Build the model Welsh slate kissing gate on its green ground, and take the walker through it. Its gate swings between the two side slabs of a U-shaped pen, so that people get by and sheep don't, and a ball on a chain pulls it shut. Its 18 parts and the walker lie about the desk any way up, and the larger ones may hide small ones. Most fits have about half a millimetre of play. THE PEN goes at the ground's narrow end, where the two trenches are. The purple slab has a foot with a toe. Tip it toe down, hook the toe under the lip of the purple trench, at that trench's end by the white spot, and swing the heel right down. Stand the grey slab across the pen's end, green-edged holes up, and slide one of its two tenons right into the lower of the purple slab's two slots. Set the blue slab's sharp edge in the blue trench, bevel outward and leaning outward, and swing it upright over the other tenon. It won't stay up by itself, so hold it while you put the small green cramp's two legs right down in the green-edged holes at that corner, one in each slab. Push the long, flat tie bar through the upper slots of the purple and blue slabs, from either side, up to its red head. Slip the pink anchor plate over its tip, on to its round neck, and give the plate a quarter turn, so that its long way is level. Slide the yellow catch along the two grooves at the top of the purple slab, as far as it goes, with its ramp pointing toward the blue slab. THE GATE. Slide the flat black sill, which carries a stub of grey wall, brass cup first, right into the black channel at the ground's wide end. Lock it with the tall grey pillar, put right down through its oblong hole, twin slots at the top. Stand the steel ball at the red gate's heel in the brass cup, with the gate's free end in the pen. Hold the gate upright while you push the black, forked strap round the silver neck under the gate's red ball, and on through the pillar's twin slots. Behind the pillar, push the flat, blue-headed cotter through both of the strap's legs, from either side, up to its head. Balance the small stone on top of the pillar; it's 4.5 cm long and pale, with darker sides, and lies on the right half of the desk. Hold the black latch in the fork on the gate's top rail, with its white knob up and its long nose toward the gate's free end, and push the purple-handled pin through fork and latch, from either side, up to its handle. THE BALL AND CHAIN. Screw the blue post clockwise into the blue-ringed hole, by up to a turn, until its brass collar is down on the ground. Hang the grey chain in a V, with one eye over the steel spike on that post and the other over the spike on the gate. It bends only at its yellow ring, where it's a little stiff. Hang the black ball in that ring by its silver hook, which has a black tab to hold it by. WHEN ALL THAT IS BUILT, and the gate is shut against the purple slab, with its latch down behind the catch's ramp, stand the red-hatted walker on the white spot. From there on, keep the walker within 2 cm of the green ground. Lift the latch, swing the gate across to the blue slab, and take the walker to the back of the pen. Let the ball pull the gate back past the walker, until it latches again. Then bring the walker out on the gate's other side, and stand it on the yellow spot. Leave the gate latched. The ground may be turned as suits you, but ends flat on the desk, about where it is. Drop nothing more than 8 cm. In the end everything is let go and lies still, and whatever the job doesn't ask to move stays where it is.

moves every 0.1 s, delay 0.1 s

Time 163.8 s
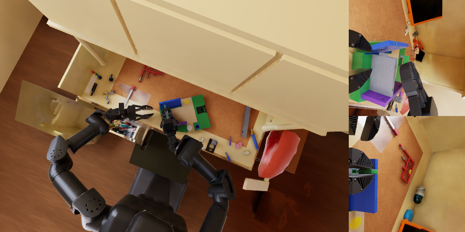C583 R489749290480550584597499524009e558727180 L470762288598519510513483402029e367709221

L503502508494498501500
Re506492503 L504501508495498501500
Re506492503 L505501506495498501500
L505501505495499500500
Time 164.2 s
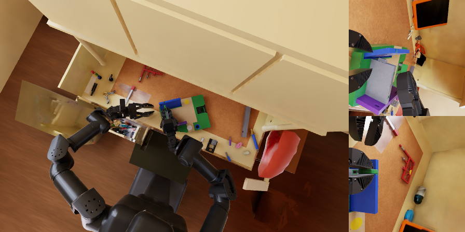C583 R489749290480550584597499524009e559726180 L471763292597522511517474405029e369709222

L504501505495499500500
L503501504495499501500
L503501504496499501500
L503500504497499500500
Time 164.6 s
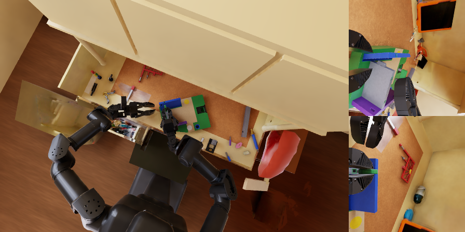C583 R489749290480550584597499524009e560725180 L472763294597523511519468407029e370709223

L502501502
Re505493502 L503501502
Re505493502 L504501501499499500500
L504501501
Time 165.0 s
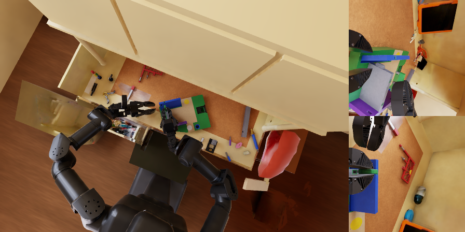C583 R489749290480550584597499524009e560724181 L473763295596523512520466408029e371710224

L503501500
L503501501499500500500
L503501501
L503501501499500500500
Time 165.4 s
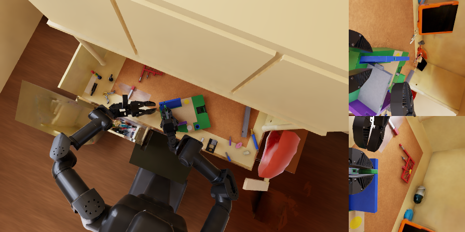C583 R489749290480550584597499524009e561723181 L474763295596524512520465408029e371710224

L503501501
L503501501
Re504494502 L504501501499500500500
Re504493502 L504501501
